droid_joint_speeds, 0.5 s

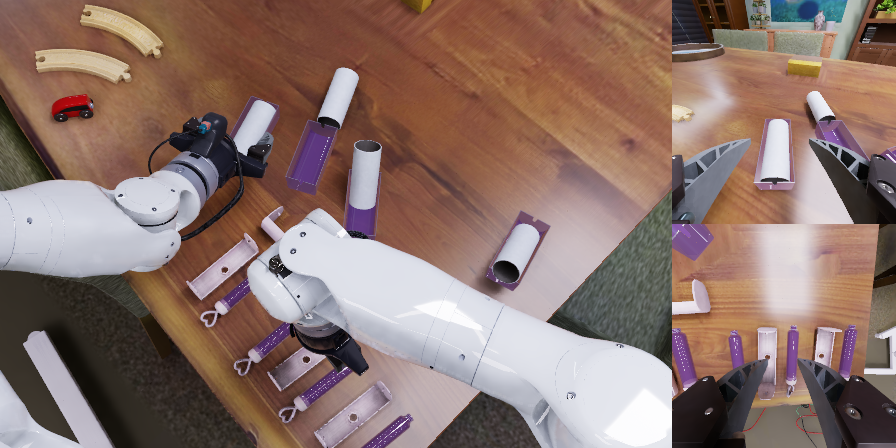R joints -10 -90 -7 -88 173 -22 -88, 308 100 91, 0 -9 -100, -41 -91 8, 34. L joints -13 -24 60 -101 -106 -19 27, 559 370 89, 86 5 -52, 5 -100 0, 69. Camera 99 -8 1055, 36 17 -92, 43 -90 0

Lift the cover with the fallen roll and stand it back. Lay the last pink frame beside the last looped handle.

[-0.04, -0.53, 0.10, 1.19, -0.14, 0.75, 0.11, 0.70, -0.01, 0.05, 0.04, -0.02, 0.07, -0.03, -0.01, 0.16]
